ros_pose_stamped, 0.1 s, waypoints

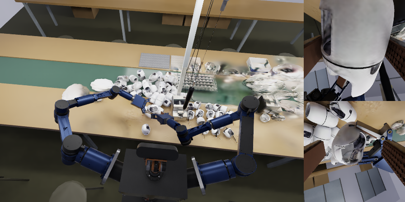R 398 10 251, 64 44 -63, -34 90 29, 73. L 459 38 200, -11 -85 -51, 94 -26 24, 70. Camera -183 19 1285, 55 3 -83, 9 -100 3
right_pose: {position: {x: 0.3983, y: 0.0099, z: 0.2506}, orientation: {x: -0.102, y: 0.897, z: 0.205, w: 0.378}}
right_gripper: {position: 0.0734}
left_pose: {position: {x: 0.4589, y: 0.0377, z: 0.2003}, orientation: {x: 0.726, y: 0.477, z: -0.322, w: 0.376}}
left_gripper: {position: 0.0699}

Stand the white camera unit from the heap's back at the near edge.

right_pose: {position: {x: 0.4015, y: 0.0037, z: 0.2623}, orientation: {x: -0.055, y: 0.891, z: 0.214, w: 0.395}}
right_gripper: {position: 0.0754}
left_pose: {position: {x: 0.4468, y: 0.0309, z: 0.2098}, orientation: {x: 0.746, y: 0.433, z: -0.313, w: 0.397}}
left_gripper: {position: 0.0602}
